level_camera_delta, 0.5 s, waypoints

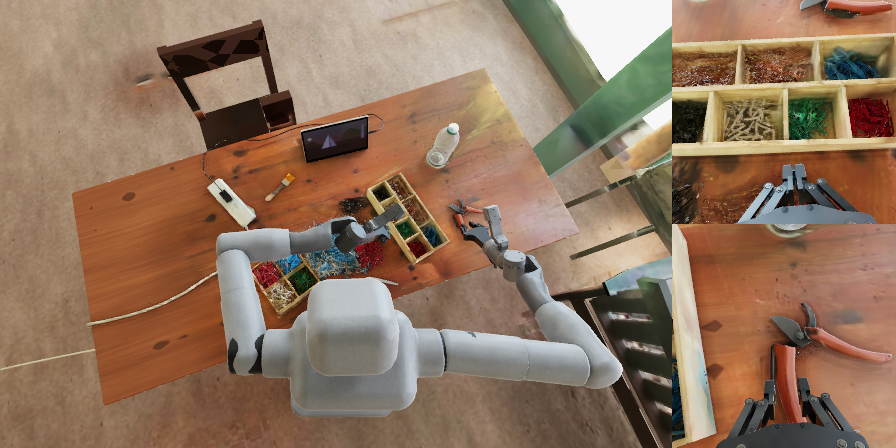R 466 1207 396, -21 67 71, 96 0 29, 22. L 180 1183 378, 55 76 35, 54 0 -84, 3. Camera 1271, 0 95 31, 100 0 0

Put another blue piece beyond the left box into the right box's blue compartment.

R500500500500500500501 L627497493507515486498
